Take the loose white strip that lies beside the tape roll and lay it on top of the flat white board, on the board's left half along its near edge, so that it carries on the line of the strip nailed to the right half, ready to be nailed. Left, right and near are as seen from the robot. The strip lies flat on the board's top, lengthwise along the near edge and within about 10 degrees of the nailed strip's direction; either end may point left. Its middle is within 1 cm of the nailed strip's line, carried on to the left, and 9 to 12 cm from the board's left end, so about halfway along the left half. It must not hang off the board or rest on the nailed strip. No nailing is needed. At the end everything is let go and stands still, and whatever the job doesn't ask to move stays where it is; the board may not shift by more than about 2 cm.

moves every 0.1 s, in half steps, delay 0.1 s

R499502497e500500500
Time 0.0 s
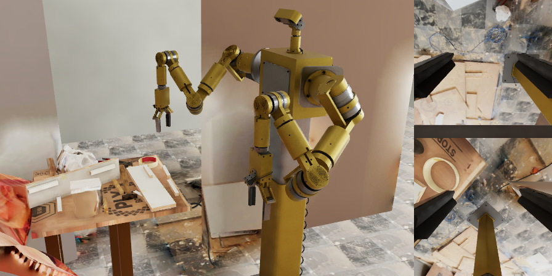C520 R443688779502600497540502592091e484640760 L543687562501600499466502594092e580640539

R502506489498504499500e503504499 L501502503
R501510482497510498500e504506500 L501502503
R501516475494512499500e507508500
R499520469494514499500e510512499
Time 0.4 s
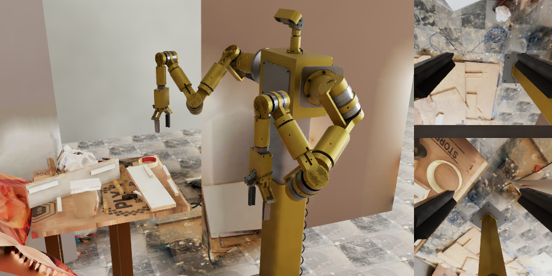C520 R442688776501600496544503590091e484640760 L543687562501600499466502594092e580640539

R501522463493518496500e510512499
R502524457491520495500e512514500
R503526451489524496500e513516501
R508528447488526493500e514518499
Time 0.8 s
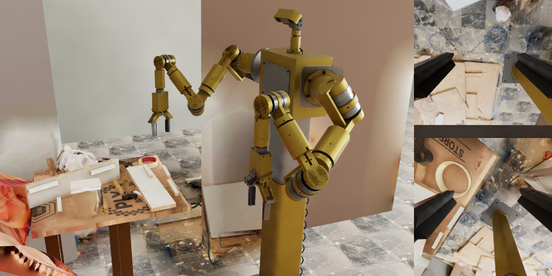C520 R440692769501599490558508581091e486643760 L543687562501600499466502594092e580640539

R512528444487528490500e516518500
R512528440487528490500e516518500
R515526439485528489500e516518500
R519526439485528486500e516518500
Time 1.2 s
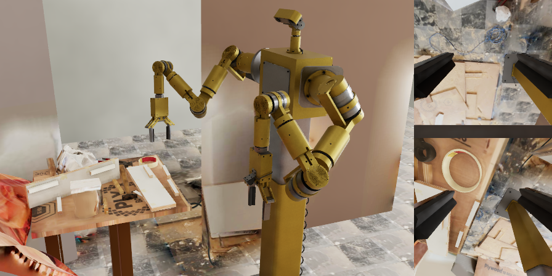C520 R441697756502598480575512565091e489646760 L543687562501600499466502594092e580640539

R522524439486528485500e516516500
R524520442488526484500e516516500
R525518445488524484500e516516500
R525514450488522484500e516514500
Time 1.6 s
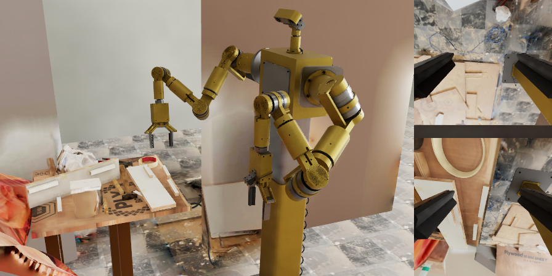C520 R444701744506595469588509546091e491649761 L543687562501600499466502594092e580640539

R524512454490522485500e513514501
R522510462491518488500e513512501
R520510470493514489500e512510500
R516506477494510490500e507506500
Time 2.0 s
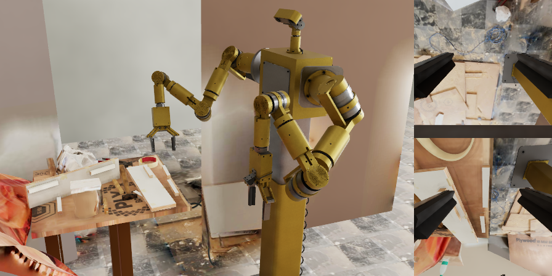C520 R447702735509592461595504532091e494651761 L543687562501600499466502594092e580640539

R513504486497504494500e504504500
R508504493e503502499
R506504497
R506502497
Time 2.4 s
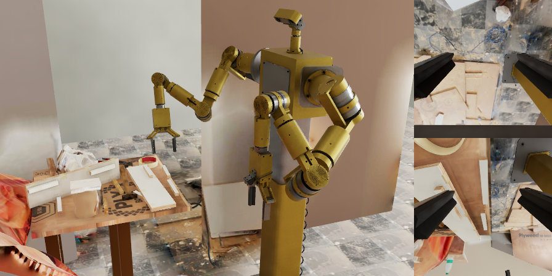C520 R448703733511591459596502528091e494652761 L543687562501600499466502594092e580640539

R506502497
R506502497
R504502498
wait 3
R497510498500500500460
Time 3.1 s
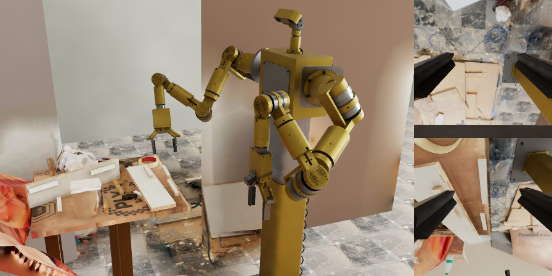C520 R449703733511591459596501528091e495652761 L543687562501600499466502594092e580640539

R492522498500500500460
R497526498498498499460
R499526497498498499474
R500528500501498498491
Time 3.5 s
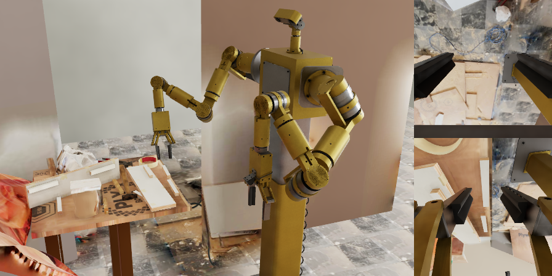C520 R448707732511590459596501529042e495653761 L543687562501600499466502594092e580640539

R500528500
R500526500
R502526501500498500500
R502528501
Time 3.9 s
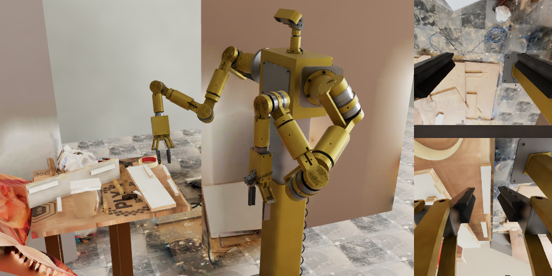C520 R447713732512590459595501530037e496655762 L543687562501600499466502594092e580640539

R502528501
R503524499
R503520499
R502512501e502512513
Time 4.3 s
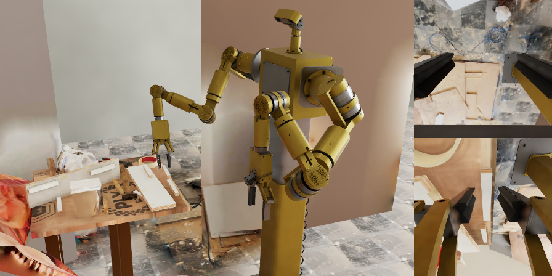C520 R447718732512590459595501530037e498657763 L543687562501600499466502594092e580640539

R502508501e499510513
R498506503500498500463
R500502500500500500463
R500500500500500500476
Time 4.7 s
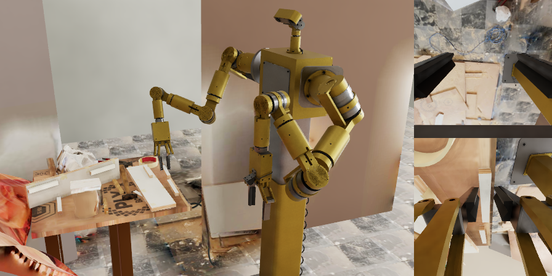C520 R448720731513590459595500531020e498658764 L543687562501600499466502594092e580640539

R500500500500500500485
R499500502500500500485
R500500500500500500485
R500492500
R500484500
R498478499
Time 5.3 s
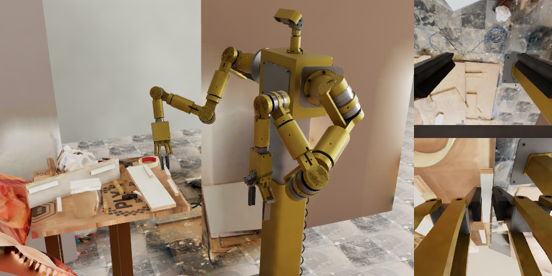C520 R448719731513590459595500531015e498658764 L543687562501600499466502594092e580640539

R498472496
R496470495
R498472496
R497480498
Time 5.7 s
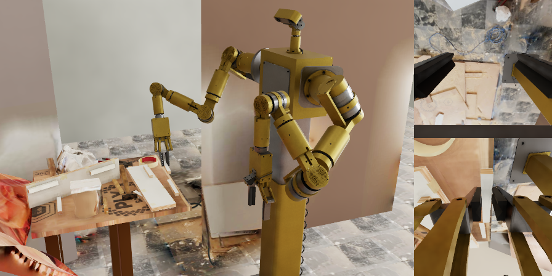C520 R449714731514590459595500531015e496656763 L543687562501600499466502594092e580640539

R497480494
R499476490
R498474487
R498474487
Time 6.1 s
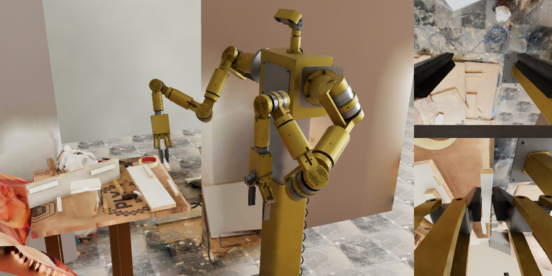C520 R448709730513590459595500531015e495654762 L543687562501600499466502594092e580640539

R498474487
R498486492
R499496497
hold
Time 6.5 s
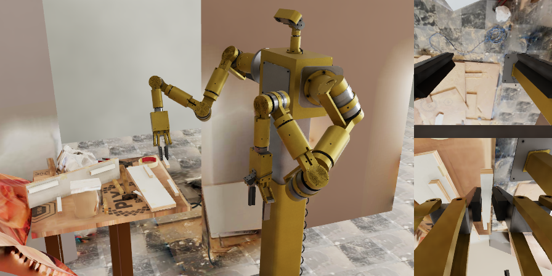C520 R448705728513590459595500531015e494651761 L543687562501600499466502594092e580640539

hold
R497498494e498498499
R489496471498496503490e496492495
R482492443497492505490e494484490
R477486420497492505490e489474487
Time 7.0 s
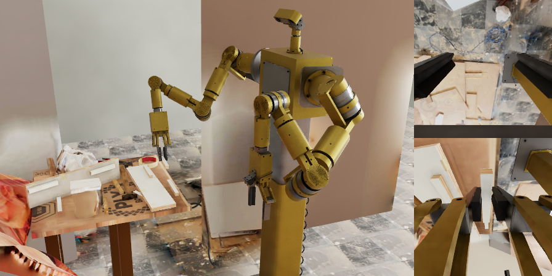C520 R446705724512590458595502532015e494650760 L543687562501600499466502594092e580640539

R479480397496490507490e486468485
R483480382496488507490e485462482
R491480372497490505490e483456481
R504480370497490505490e483454481
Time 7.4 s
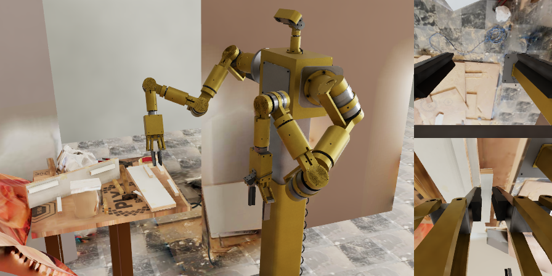C520 R442702701511589457592507538015e491644757 L543687562501600499466502594092e580640539

R513488378498492503490e485456482
R520494391e486456485
R524504407503498502490e487456486
R523510428503502502490e491460488
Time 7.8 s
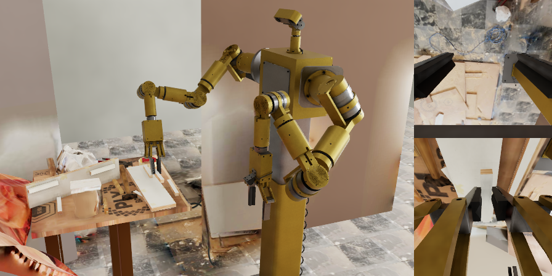C520 R445701675511589456591509540015e488635753 L543687562501600499466502594092e580640539

R521512445504504500490e492466491
R515516462504504500490e491466492
R510512476504502500490e494474494
R504508489e496482495
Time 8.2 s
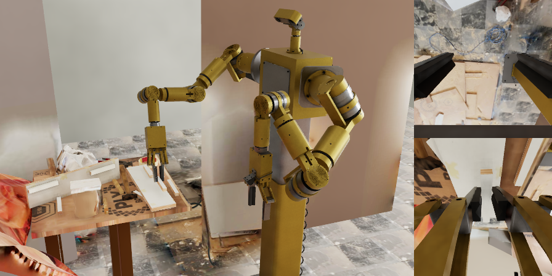C520 R448704664509590458592508538015e487628752 L543687562501600499466502594092e580640539

R500498496e498494499
hold
hold
hold
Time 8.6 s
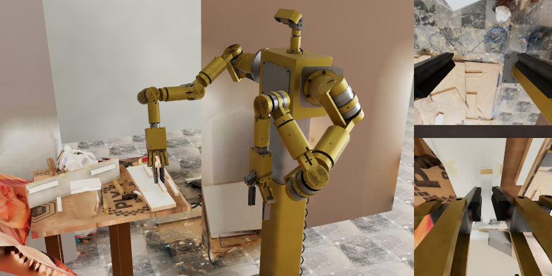C520 R449704663509591459592508538015e486626751 L543687562501600499466502594092e580640539

hold
R500512500
R500524500500502500490
R501530503
R502524504
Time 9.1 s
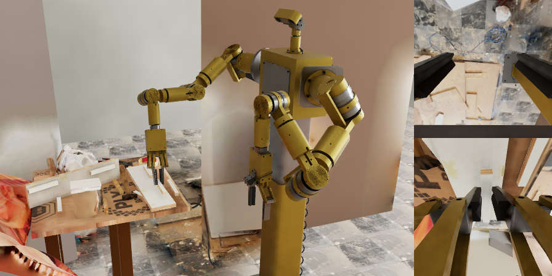C520 R448707663509591459592508537015e486627751 L543687562501600499466502594092e580640539

R501516503
R502514501
R502512501
R502510501
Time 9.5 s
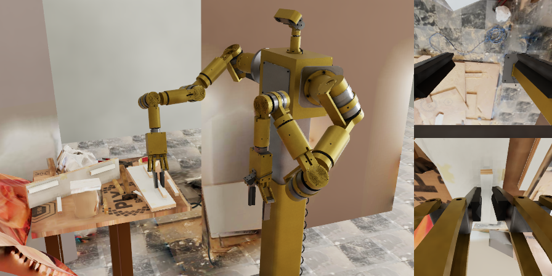C520 R449710663509591459593508537015e487628751 L543687562501600499466502594092e580640539

R502506501498500499521
R500502500498500499521
R499502502500500500519
R500500500500500500505
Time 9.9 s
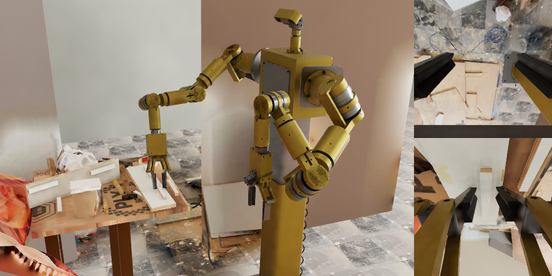C520 R449711663509590458592508537033e487629752 L543687562501600499466502594092e580640539

hold
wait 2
R500488500
R500476500
R500472500
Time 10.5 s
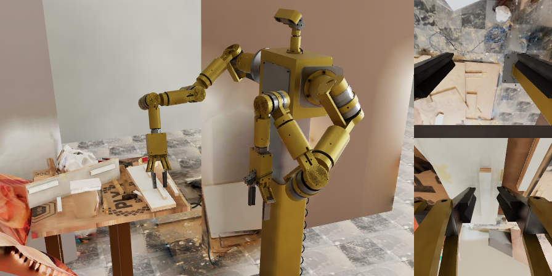C520 R449710663510590458592507537034e487629752 L543687562501600499466502594092e580640539

R498478499
R498480503
R498476508
R495476509
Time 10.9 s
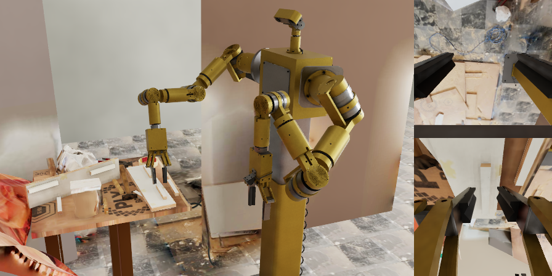C520 R449705663509590458592508537034e487628752 L543687562501600499466502594092e580640539

R495474509
R497472510
R497474510e488498512
R495474509e487496511
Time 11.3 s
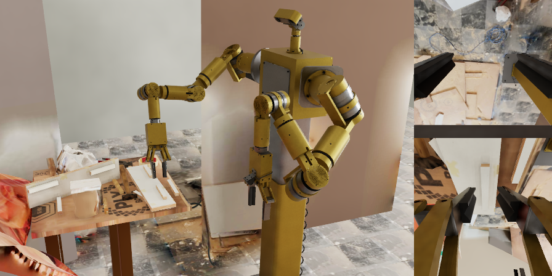C520 R449699665510590458592507537034e486628752 L543687562501600499466502594092e580640539

R491474511
R494484506
R497494501
hold
